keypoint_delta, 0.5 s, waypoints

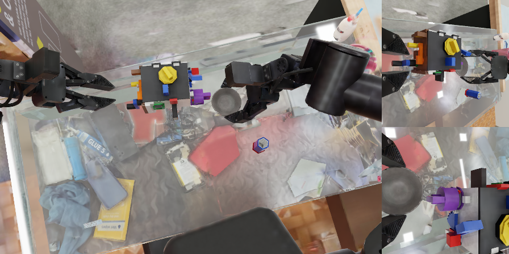R 92 937 257, -50 87 -5, -9 0 100, 75. L -188 825 245, 73 68 6, 8 0 -100, 26. Camera 961, 0 98 20, 100 0 0

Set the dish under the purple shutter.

R458507493496499543505499460 L500500500500500505500500496
